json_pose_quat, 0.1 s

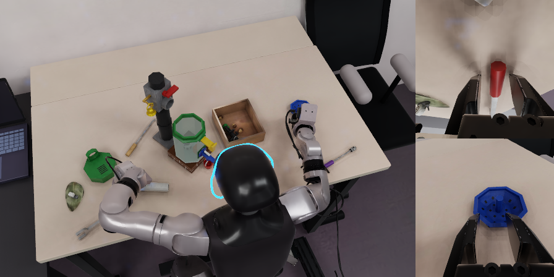R 370 -361 48, 85 -36 -38, -41 -91 -3, 28. L 231 302 12, -15 32 -94, -91 -42 1, 33. Camera -237 159 1067, 50 -15 -85, -29 -96 0
{"right": {"position": [0.370, -0.361, 0.048], "rotation": [0.102, 0.811, -0.182, 0.547], "gripper": 0.028}, "left": {"position": [0.231, 0.302, 0.012], "rotation": [0.093, -0.829, 0.529, 0.153], "gripper": 0.033}}

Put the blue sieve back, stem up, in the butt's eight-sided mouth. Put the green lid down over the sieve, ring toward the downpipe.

{"right": {"position": [0.370, -0.366, 0.052], "rotation": [0.112, 0.808, -0.179, 0.550], "gripper": 0.029}, "left": {"position": [0.233, 0.302, 0.013], "rotation": [0.094, -0.831, 0.527, 0.149], "gripper": 0.034}}
